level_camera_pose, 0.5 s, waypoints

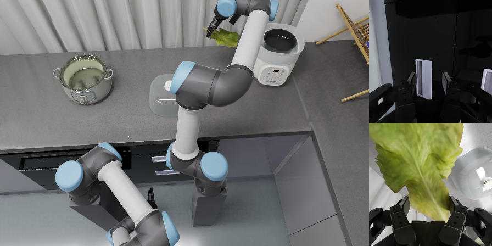R 132 891 1042, -30 95 7, -50 -9 -86, 61. L -196 1604 461, -6 49 87, -4 -87 49, 42. Camera 1917, 0 86 51, 100 0 0
R533723510470595507450491414061 L451901365494549587496413549042

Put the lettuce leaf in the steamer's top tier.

R583718526469591527413484453021 L451901365494550587496413549042
